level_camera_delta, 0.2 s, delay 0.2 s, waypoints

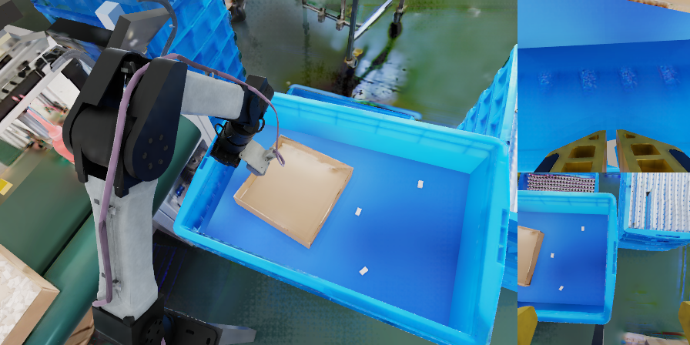R 303 246 105, 16 86 48, 95 0 -31, 94. L -185 626 387, -44 88 18, -38 -1 -92, 6. Camera 744, -14 87 46, 99 16 0

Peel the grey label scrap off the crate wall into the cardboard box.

L579513446484506468496
